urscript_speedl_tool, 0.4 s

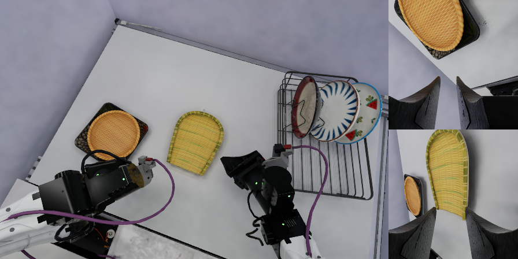R 102 664 132, -32 51 80, 56 78 -27, 39. L -260 630 111, -10 83 55, 17 56 -81, 22. Camera 774, 0 94 33, 100 0 0

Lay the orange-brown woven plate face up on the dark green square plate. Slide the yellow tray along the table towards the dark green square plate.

speedl(in_tool([0.002, 0.002, 0.001, 0.00, 0.00, 0.00]), a=5) # right
rq_move(144) # right
speedl(in_tool([0.002, 0.001, 0.001, 0.00, 0.01, 0.00]), a=5) # left
rq_move(194) # left
